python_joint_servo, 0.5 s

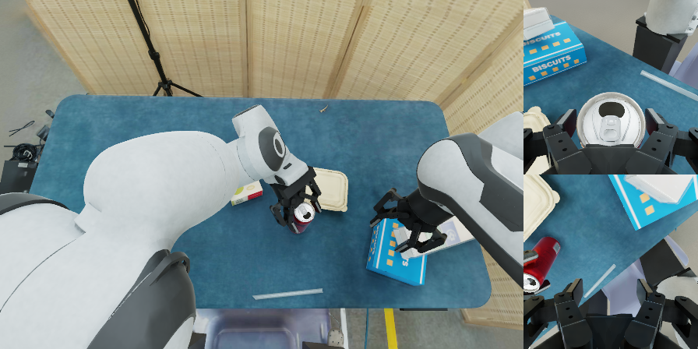R joints -4 -13 -6 -141 12 107 -16, 360 -265 230, -30 29 -91, -70 -71 1, 62. L joints -19 26 -5 -115 -47 112 95, 411 -102 113, -52 -53 -66, -71 70 0, 75. Camera 209 17 840, 40 1 -92, 9 -100 2
right.servo_j([-0.070, -0.228, -0.112, -2.459, 0.215, 1.865, -0.284])
right.gripper.move(0.062)
left.servo_j([-0.328, 0.461, -0.096, -2.016, -0.814, 1.963, 1.665])
left.gripper.move(0.075)

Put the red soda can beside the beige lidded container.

right.servo_j([0.000, -0.097, -0.052, -2.375, 0.317, 1.952, -0.159])
right.gripper.move(0.041)
left.servo_j([-0.306, 0.412, -0.079, -2.003, -0.785, 1.909, 1.640])
left.gripper.move(0.085)
